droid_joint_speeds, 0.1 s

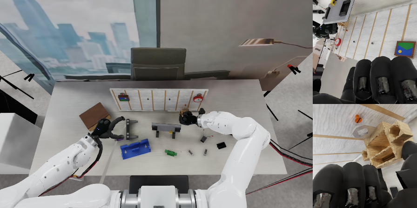R joints 3 -57 -68 -75 -82 29 -34, 513 -190 87, 63 -3 -77, -4 -100 1, 43, tips -27 -118 197, -16 -174 198, -19 -118 105, -9 -115 98, 5 -116 88. L joints 57 6 -15 -123 9 -12 33, 368 193 279, 3 -86 -52, 99 -5 15, 71, tips -51 106 205, -37 193 200, -13 122 113, 1 121 103, 13 122 90. Camera 22 -5 1233, 45 1 -89, -2 -100 -2

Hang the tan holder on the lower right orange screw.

[-0.05, -0.04, 0.06, 0.11, 0.11, -0.08, -0.06, 1.00, 0.000, 0.000, 0.000, 0.000, 0.000, 0.000, 0.000, 0.000, 0.000, 0.000, 0.000, 0.000, 0.000, 0.000, 0.000, 0.00, 0.00, 0.00, 0.00, 0.00, 0.00, 0.00, 0.21, 0.000, 0.000, 0.000, 0.000, 0.000, 0.000, 0.000, 0.000, 0.000, 0.000, 0.000, 0.000, 0.000, 0.000, 0.000]
